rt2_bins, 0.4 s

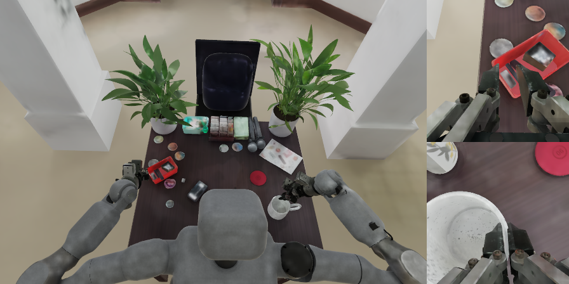R 329 -281 107, 13 39 -91, 94 -34 -1, 7. L 427 373 169, 71 1 -70, 1 -100 0, 19. Camera -154 47 1286, 56 0 -83, 3 -100 2

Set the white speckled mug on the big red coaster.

0 144 135 130 128 128 128 255 128 128 128 128 128 128 199
